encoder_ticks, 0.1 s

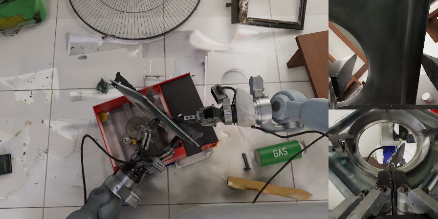R joints -3 47 -85 79 123 -24 -50, 351 30 291, -6 99 -14, 5 -13 -99, 2. L joints 79 -62 4 -79 42 -40 -32, 357 33 240, 75 -65 14, -42 -62 -66, 81. Camera 105 62 1183, 30 -1 -96, -2 -100 0
2013,2584,1076,2951,3451,1774,1480,2,2952,1340,2092,1152,2528,1598,1684,81

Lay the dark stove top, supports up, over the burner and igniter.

2013,2584,1076,2951,3451,1774,1480,0,2984,1367,2085,1146,2543,1579,1652,80
